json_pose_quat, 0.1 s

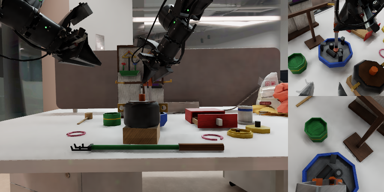R 525 -11 151, 49 50 -71, 72 -70 0, 27. L 407 123 189, 66 -63 -42, -69 -72 0, 28. Camera -32 -14 118, 100 3 -3, 3 -100 -2
{"right": {"position": [0.525, -0.011, 0.151], "rotation": [0.148, -0.852, -0.359, -0.351], "gripper": 0.027}, "left": {"position": [0.407, 0.123, 0.189], "rotation": [0.202, 0.782, -0.313, 0.500], "gripper": 0.028}}

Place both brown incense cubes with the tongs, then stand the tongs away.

{"right": {"position": [0.525, -0.011, 0.146], "rotation": [0.148, -0.849, -0.363, -0.354], "gripper": 0.016}}
